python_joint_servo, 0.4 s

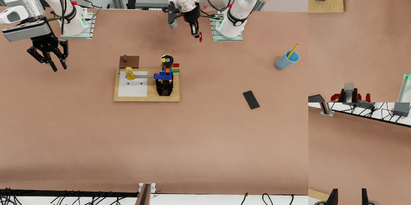R joints 19 -24 1 -147 -4 157 7, 509 -341 373, 54 17 -82, 27 -96 -2, 35. L joints -68 -10 9 -133 18 102 24, 257 231 270, 6 41 -91, -100 3 -5, 12. Camera 840 27 936, -32 0 -95, -1 100 0
right.servo_j([0.334, -0.426, 0.019, -2.561, -0.066, 2.732, 0.122])
right.gripper.move(0.035)
left.servo_j([-1.185, -0.183, 0.156, -2.323, 0.307, 1.780, 0.419])
left.gripper.move(0.012)

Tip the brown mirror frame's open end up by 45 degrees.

right.gripper.move(0.036)
left.servo_j([-1.137, -0.206, 0.205, -2.351, 0.264, 1.766, 0.329])
left.gripper.move(0.000)
